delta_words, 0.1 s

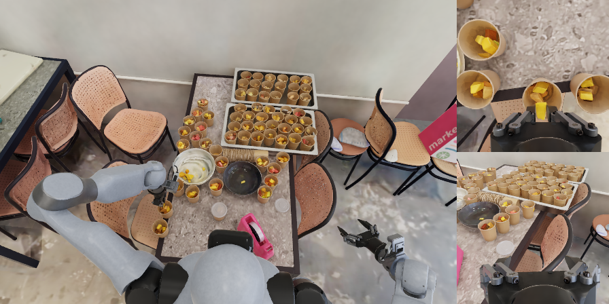R 486 1037 369, -24 60 76, 95 -1 31, 90. L -276 1202 512, -5 100 1, -21 0 -98, 18. Camera 1298, 2 83 56, 100 -2 0

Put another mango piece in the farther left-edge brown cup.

L down 5 away 2 tipaway 0 close 7
